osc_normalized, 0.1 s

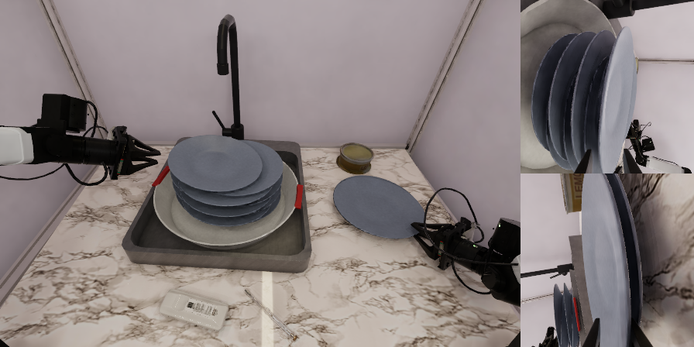R 331 -401 42, 82 47 -32, -28 -16 -95, 22. L 423 252 190, 48 -75 -45, 18 -42 89, 24. Camera -79 1 563, 77 -1 -64, 0 -100 2

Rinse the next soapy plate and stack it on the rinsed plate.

[0.003, 0.007, 0.003, -0.011, 0.032, 0.006, 0.48, -0.003, -0.031, -0.012, -0.001, 0.003, -0.022, 0.49]
